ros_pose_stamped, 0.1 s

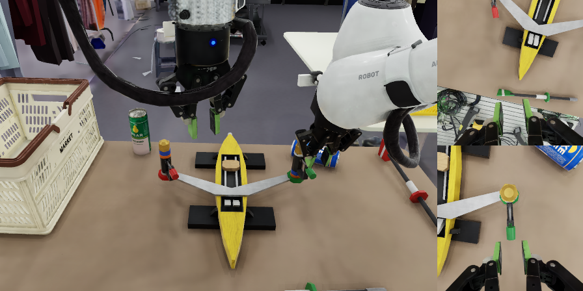R 493 -218 158, 22 5 -97, 22 -97 0, 32. L 371 22 307, 0 0 -100, 40 -92 0, 31. Camera -93 -8 585, 83 1 -56, 2 -100 2
right_pose: {position: {x: 0.4931, y: -0.2184, z: 0.1578}, orientation: {x: -0.987, y: -0.112, z: -0.111, w: 0.012}}
right_gripper: {position: 0.0324}
left_pose: {position: {x: 0.3713, y: 0.0217, z: 0.3075}, orientation: {x: -0.979, y: -0.203, z: -0.001, w: 0.002}}
left_gripper: {position: 0.0309}

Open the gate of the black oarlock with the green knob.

right_pose: {position: {x: 0.4931, y: -0.2183, z: 0.1557}, orientation: {x: -0.988, y: -0.112, z: -0.110, w: 0.011}}
right_gripper: {position: 0.0323}
left_pose: {position: {x: 0.3712, y: 0.0219, z: 0.3075}, orientation: {x: -0.979, y: -0.203, z: -0.001, w: 0.001}}
left_gripper: {position: 0.0311}
